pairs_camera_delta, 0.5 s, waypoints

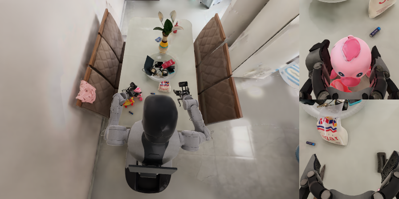R 283 -95 1129, -12 -55 83, 99 -12 6, 121. L -113 -99 1267, 68 -40 61, 65 72 -25, 70. Camera 1272, 2 -34 -94

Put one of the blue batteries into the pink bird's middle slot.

R: position x=-86 y=+6 z=+65 rotation rx=-8.7 ry=+3.4 rz=-30.7 grip=-20 | L: position x=+2 y=-19 z=-62 rotation rx=+9.3 ry=+10.6 rz=-0.3 grip=-42
